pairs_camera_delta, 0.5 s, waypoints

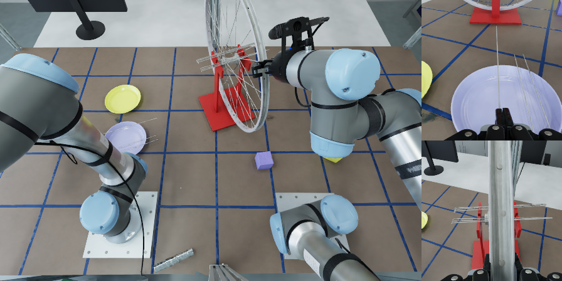R 143 -213 617, -26 -35 90, 94 -31 15, 24. L -486 -27 948, 77 -1 64, 37 83 -43, 4. Camera 942, 0 -46 -89

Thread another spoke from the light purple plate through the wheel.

R: position x=+0 y=+0 z=+0 rotation rx=+0.0 ry=+0.0 rz=-0.1 grip=-24 | L: position x=+113 y=-128 z=-130 rotation rx=-0.1 ry=+0.4 rz=+0.2 grip=-4
